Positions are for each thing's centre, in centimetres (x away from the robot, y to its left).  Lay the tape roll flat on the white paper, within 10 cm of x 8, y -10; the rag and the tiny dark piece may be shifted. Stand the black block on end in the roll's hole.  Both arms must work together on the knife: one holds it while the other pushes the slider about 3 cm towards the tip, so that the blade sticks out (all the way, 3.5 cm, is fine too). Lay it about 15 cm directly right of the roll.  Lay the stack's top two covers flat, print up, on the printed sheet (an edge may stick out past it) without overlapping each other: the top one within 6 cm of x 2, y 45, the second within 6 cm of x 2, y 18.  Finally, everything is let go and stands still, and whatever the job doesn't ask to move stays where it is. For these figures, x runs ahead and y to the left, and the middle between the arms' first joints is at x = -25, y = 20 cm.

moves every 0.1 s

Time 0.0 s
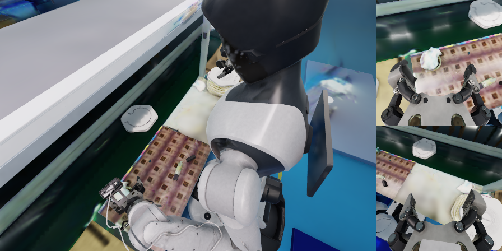C554 R545642451417555508510501600121e634647393 L433669290437558552563499578121e546658243

L496505501498502497500
L492509502496505493500
L487511504494508491500
L484513504493509490500
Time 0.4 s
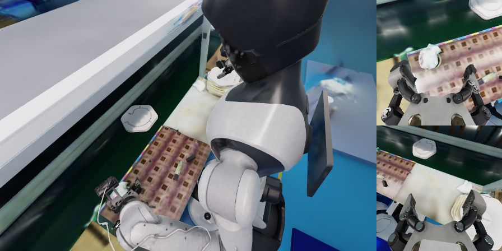C554 R545642451417555508510501600121e634647393 L430674291448568553569496573121e534658237

L482515504493509489500
L482515504493509488500e445482472
L482514504492509488500e444474470
L483516501491509488500
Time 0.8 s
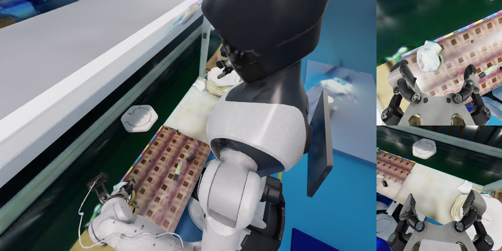C554 R545642451417555508510501600121e634647393 L424680292468580550576490564121e513651228

L483516502492509488500
L483514503493509489500e451474494
L488508503495505494500e466474489
L490508499495504495500
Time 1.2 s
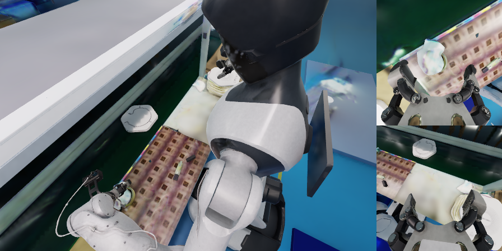C554 R545642451417555508510501600121e634647393 L419686293484588546581485557121e497643226

L493509502496505493500
L490507501496505494500e474483503
L491504502497504496500e477481499
L494503498497502498500
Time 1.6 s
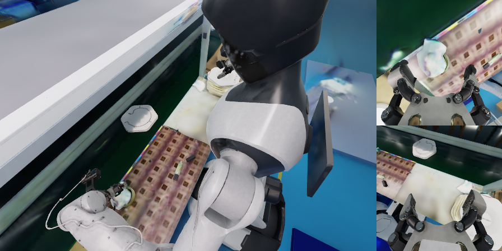C554 R545642451417555508510501600121e634647393 L416689294494591542583481553121e488638228

L496503501498502498500
L496503501498502497500e487487500
L496503502499502497500e485484499
L495504498497502498500
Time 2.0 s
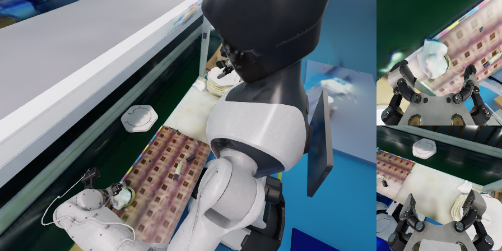C554 R545642451417555508510501600121e634647393 L415690294498591540583479552121e484634228

L495504500498503497500
L497502502
L498500502e495492499
Le497492496
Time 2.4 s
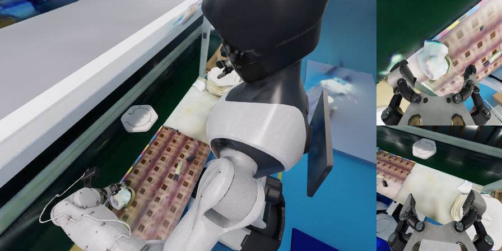C554 R545642451417555508510501600121e634647393 L414691295502592539584477550121e481633230

L499500498
hold
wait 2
L500506500
L500513500
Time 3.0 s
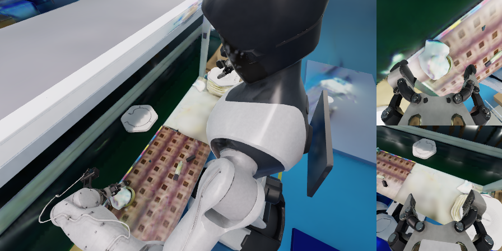C554 R545642451417555508510501600121e634647393 L413692294501592539584478550121e481632230

L501522500
L502529500e498499501
L503526500e497497500
L502520497
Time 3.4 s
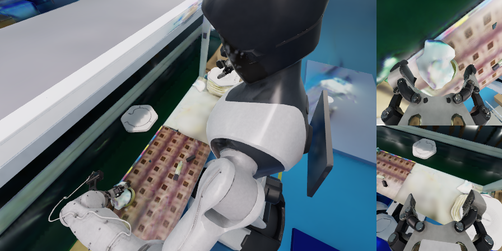C554 R545642451417555508510501600121e634647393 L414702295501592539584478550121e480633230

L499510496499500500476
L499504495500500500476
L497501492500500500460
L497500490500500500470
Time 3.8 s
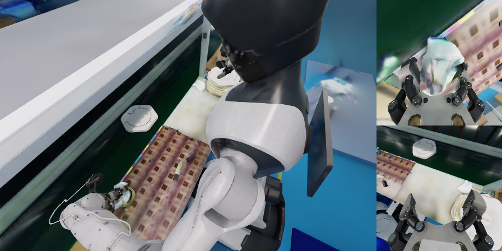C554 R545642451417555508510501600121e634647393 L413704292502592539584478550082e480633230

L496500490500500500460e497491495
L496499491500500500471e497491495
L498500493499500500483
L500501497499500500495
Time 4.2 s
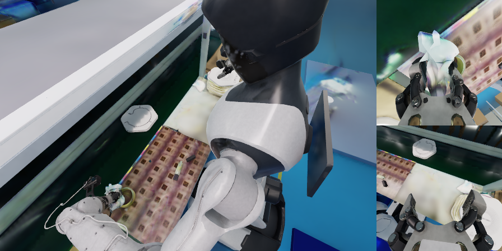C554 R545642451417555508510501600121e634647393 L412703290501592539584478550048e479630229

L501496498
L501491499
L500479499
L499469500
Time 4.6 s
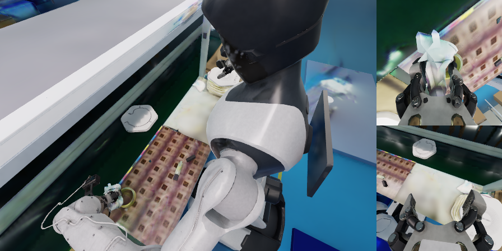C554 R545642451417555508510501600121e634647393 L412698289502592538584477550047e479628228

L498473500
L499482501
L500492500e498490496
L499496500e498492497
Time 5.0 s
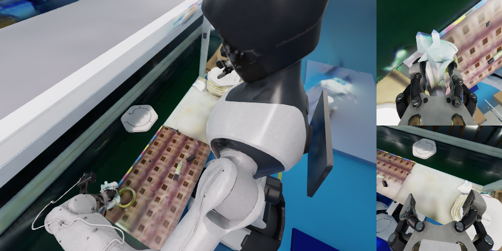C554 R545642451417555508510501600121e634647393 L412691290501592539584478550047e479625226

hold
hold
hold
L498500494501496500500
L495500488501491501500
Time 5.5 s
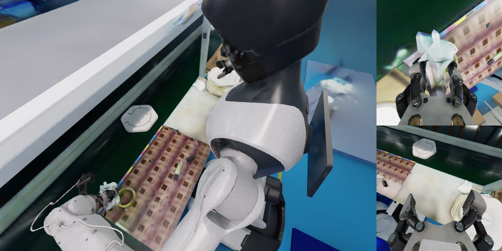C554 R545642451417555508510501600121e634647393 L411691288499592539582478553047e479623224

L492502479501486501500
L491502477501484501500
L491503474501484501500
L491502475501484502500
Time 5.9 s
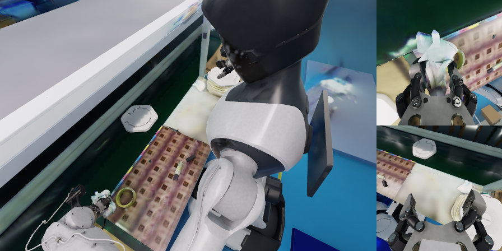C554 R545642451417555508510501600121e634647393 L406691279488591540568478570047e483620219

L491503473501483501500
L492503474501483501500
L492504473501483501500
L492505474501484501500
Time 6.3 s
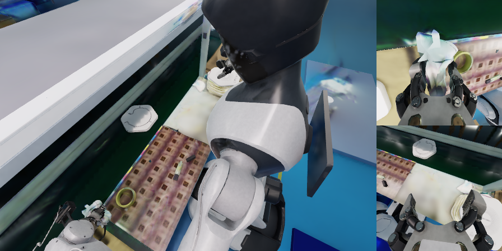C554 R545642451417555508510501600121e634647393 L402692269476590538549477584047e487616214

L494517479500488501500
L496527485500491501500
L500527493500495500500
L503523497
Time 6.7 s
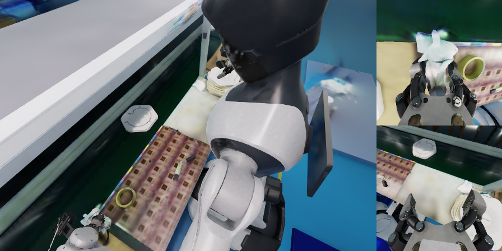C554 R545642451417555508510501600121e634647393 L400699264471589535540478589047e489617214

L502512500500500499540
L501504500501500499540
L499500500501500500540
L500500500500500500532
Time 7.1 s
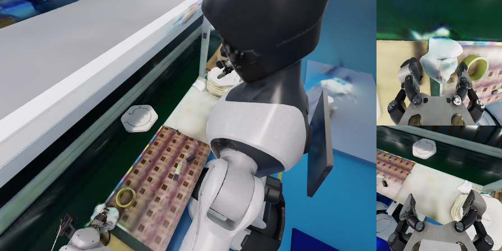C554 R545642451417555508510501600121e634647393 L400702264472589535539477589096e488619215

L500500501500500500520
L500500501500500500508
hold
hold
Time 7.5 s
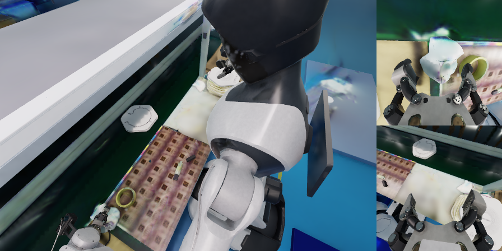C554 R545642451417555508510501600121e634647393 L400702264472589535539477589110e489619215

hold
L499495500499500503500
L499490500498500505500
L501481499496499508500
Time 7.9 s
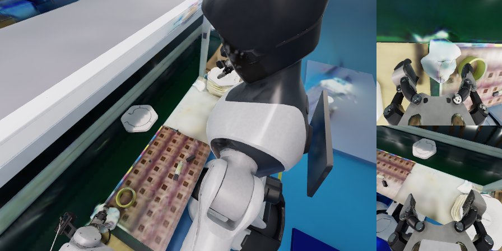C554 R545642451417555508510501600121e634647393 L399699264466588533540481590110e489616213

L502474499495499511500
L503478499495500509500
L504487499496500505500
L503495500e502492497
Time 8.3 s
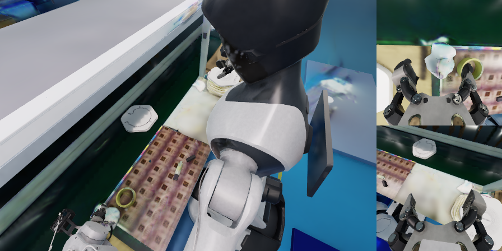C554 R545642451417555508510501600121e634647393 L399691264456585528540490591110e491606209

L502499500
L502502499
L502502499
hold
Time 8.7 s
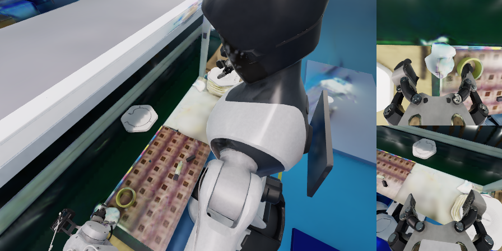C554 R545642451417555508510501600121e634647393 L400691264456585528540491591110e491605209

hold
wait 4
L504500506500502501500
L509501512500504502500
L517503520500506503490
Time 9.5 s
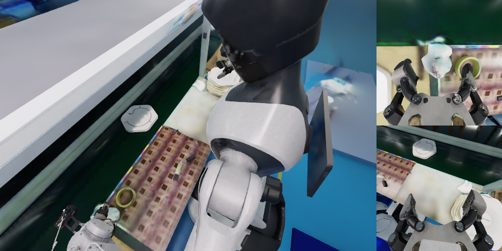C554 R545642451417555508510501600121e634647393 L402691267455584530544492590108e491604209

L523505525500508504490
L523506524500508503494
L523506523500507503490
L523505525500507504491
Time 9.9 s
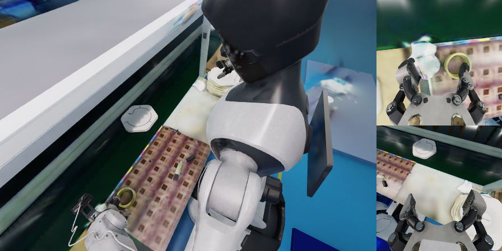C554 R545642451417555508510501600121e634647393 L410692277453581535553494585095e492602208

L525506527500508503494
L525506528500508503490
L525506529501508504491
L525505529501508504494
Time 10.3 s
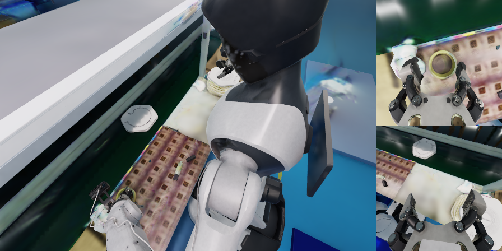C554 R545642451417555508510501600121e634647393 L419694287452578540562498579084e492604208

L524509528501508504492
L524512528501508504493
L518510522501505502495
L509514512e508524503
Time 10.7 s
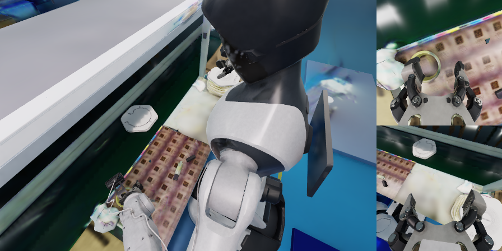C554 R545642451417555508510501600121e634647393 L428698298453575545570501571077e494612209

L503521505500501501500
L502523501
L501519500
L498509501501500500460
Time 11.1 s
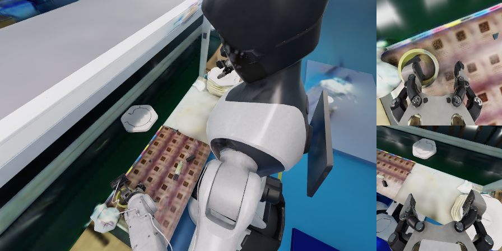C554 R545642451417555508510501600121e634647393 L429705298453575546570501571077e497620210

L499503501501500500460
L499500500500500500460
L499500500500500500460
L499500500500500500468
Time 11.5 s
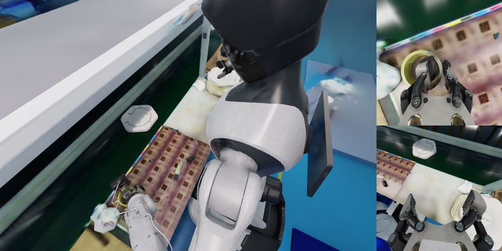C554 R545642451417555508510501600121e634647393 L429706299453575546571501571018e497620210

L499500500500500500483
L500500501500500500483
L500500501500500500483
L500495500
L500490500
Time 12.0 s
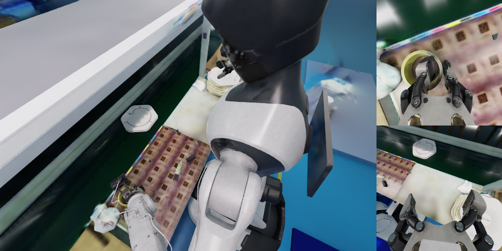C554 R545642451417555508510501600121e634647393 L429705299453575546571500571018e497619210

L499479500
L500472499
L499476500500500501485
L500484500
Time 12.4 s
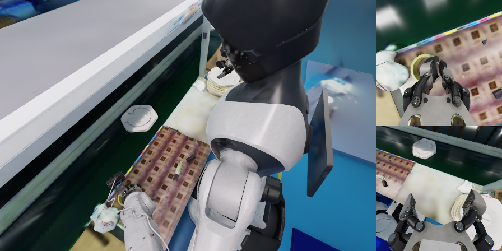C554 R545642451417555508510501600121e634647393 L428696299453575546570500571000e495612209

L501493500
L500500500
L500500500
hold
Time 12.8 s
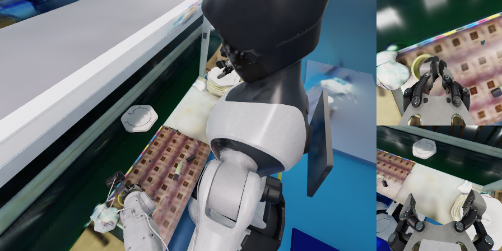C554 R545642451417555508510501600121e634647393 L428695299453575546570501571000e495611208

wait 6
L500500500500500500540
L500500500500500500540
L500500500500500500540
L500500500500500500540
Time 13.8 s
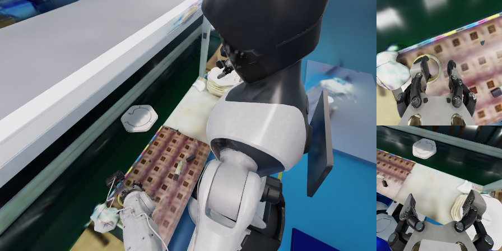C554 R545642451417555508510501600121e634647393 L428695299452575546570501571049e495611208

L500500500500500500533
L500500500500500500519
L500500500500500500506
hold
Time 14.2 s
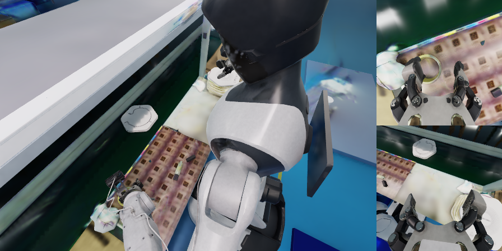C554 R545642451417555508510501600121e634647393 L428695299452575546570501571075e495611208

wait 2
L504507501
L507513502
L508521501
L505524501
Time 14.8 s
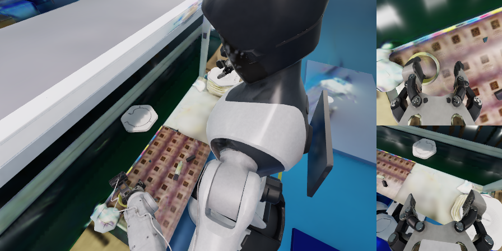C554 R545642451417555508510501600121e634647393 L430699299452575546571501571075e496614209

L502522501
L500518501
L499510500500500500460
L500503501500500500460
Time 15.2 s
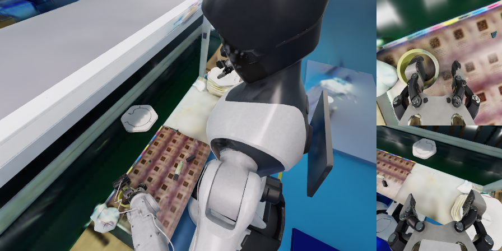C554 R545642451417555508510501600121e634647393 L431706299453575546570501571053e497620210

L500500501500500500460
L500500501500500500460
L500500501500500500469
L500500501500500500484
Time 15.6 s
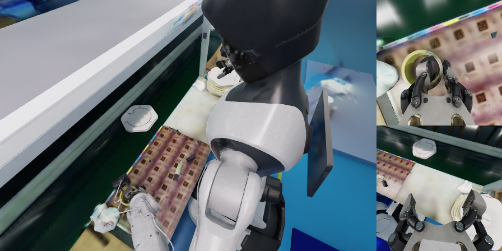C554 R545642451417555508510501600121e634647393 L431706299453575546570501571018e497620210

L500500501500500500484
L500500501500500500484
L500495500
L500489500
L499480499
